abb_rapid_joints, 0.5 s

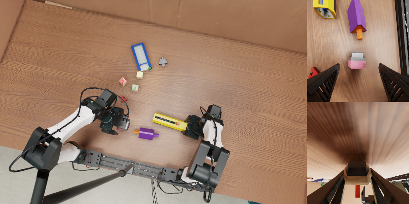R joints -10 97 43 -42 -30 84, 240 -210 23, 5 50 -86, -99 11 1, 50. L joints -22 81 40 -44 24 71, 181 100 61, -9 -41 -91, -99 10 6, 85. Camera 55 -100 1172, 23 5 -97, 21 -98 0
T_ROB_R: MoveAbsJ [-10.3,97.0,43.0,-42.1,-30.4,84.3], vmax, fine, tool0;
T_ROB_R: g_MoveTo 49.9;
T_ROB_L: MoveAbsJ [-22.1,81.5,40.1,-44.2,24.0,71.2], vmax, fine, tool0;
T_ROB_L: g_MoveTo 84.6;

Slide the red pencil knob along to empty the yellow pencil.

T_ROB_R: g_MoveTo 42.9;
T_ROB_L: MoveAbsJ [-33.9,85.8,48.8,-25.4,34.6,50.9], vmax, fine, tool0;
T_ROB_L: g_MoveTo 85.4;
